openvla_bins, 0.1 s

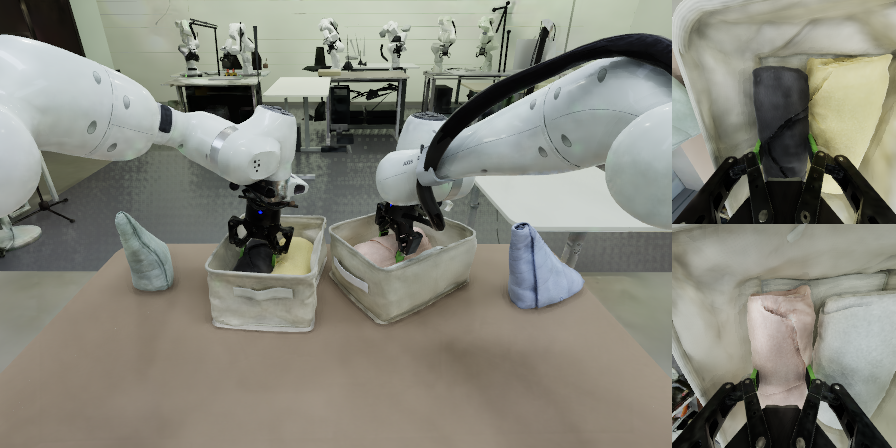R 133 62 908, -11 77 63, 48 59 -65, 68. L -179 84 859, -19 85 48, 98 19 5, 66. Camera 556, 0 -88 -48

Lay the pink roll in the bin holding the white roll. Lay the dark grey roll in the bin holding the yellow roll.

128 128 128 128 128 128 81 128 128 128 128 128 128 77
